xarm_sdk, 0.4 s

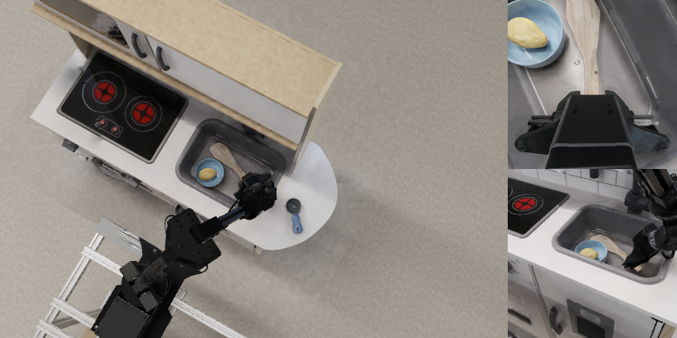R 327 -72 21, 19 40 -90, 91 -42 0, 28. Camera 143 -195 1261, 17 10 -98, 50 -86 0
arm.set_servo_cartesian([326.7, -72.2, 20.8, 179.9, -26.2, 65.3])
arm.set_gripper_position(421)

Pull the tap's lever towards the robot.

arm.set_servo_cartesian([333.2, -71.5, 84.9, 179.8, -26.2, 65.6])
arm.set_gripper_position(433)
